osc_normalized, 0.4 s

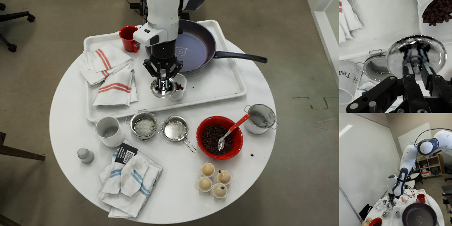R 741 -5 146, 35 -2 -94, 7 100 0, 16. Camera 1179 8 769, -46 1 -89, 1 100 1

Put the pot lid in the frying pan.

[-0.264, 0.148, 0.005, 0.000, 0.000, 0.000, 1.00]
